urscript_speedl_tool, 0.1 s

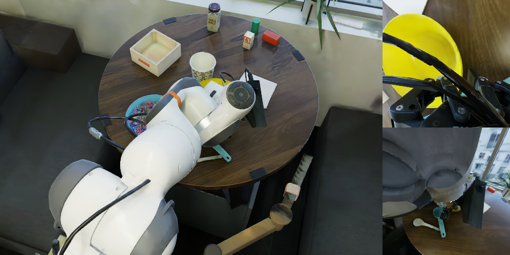R 87 1014 699, -7 91 41, 12 42 -90, 34. Camera 1074, 0 83 55, 100 0 0

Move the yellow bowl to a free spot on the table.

speedl(in_tool([0.000, 0.005, 0.002, 0.00, 0.00, 0.00]), a=5)
rq_move(156)
